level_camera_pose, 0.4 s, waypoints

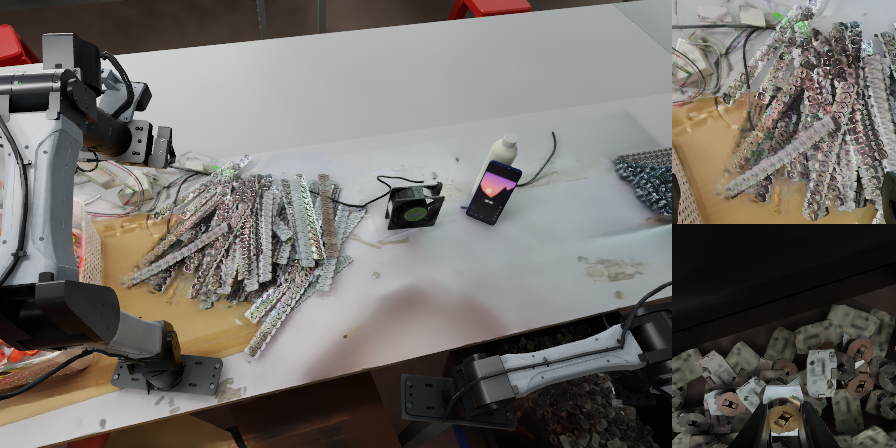R 727 1038 242, 26 96 0, -6 1 -100, 16. L -319 519 501, 4 87 49, 100 0 -9, 98. Camera 842, 2 82 57, 100 -3 0
R682760311526596500494501400016 L420630375504587549600500491098

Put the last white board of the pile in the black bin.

R682765310528596498493500400032
